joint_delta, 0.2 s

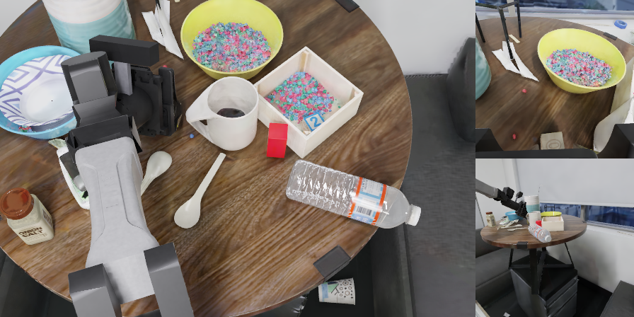R joints 14 147 124 -15 35 13, 639 66 48, 76 -41 -51, -37 -91 17, 42. Camera 147 -11 761, 48 -4 -87, -7 -100 0

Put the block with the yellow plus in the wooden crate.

R497530514503485487501
